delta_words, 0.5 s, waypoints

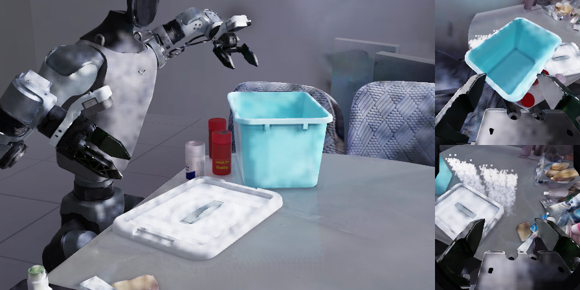R -153 272 775, 81 59 2, 1 1 -100, 82. L 67 204 1370, 53 58 -61, -74 -4 -68, 82. Camera 451, 0 30 96, 100 0 0

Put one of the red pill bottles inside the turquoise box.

L left 43 down 45 away 23 tipaway 3 ccw 16 tipleft 4 close 8
